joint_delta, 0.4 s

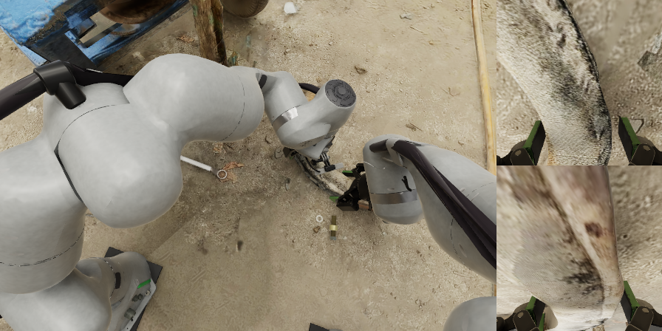R joints 11 15 -3 -143 68 152 48, 453 -202 22, 10 43 -90, -98 21 0, 87. L joints -19 39 -18 -104 19 138 95, 527 -69 23, 0 3 -100, -61 79 2, 88. Camera 164 -6 838, 31 10 -95, 33 -95 0

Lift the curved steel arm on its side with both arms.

R500500500500500500500501 L493505509500511519490500
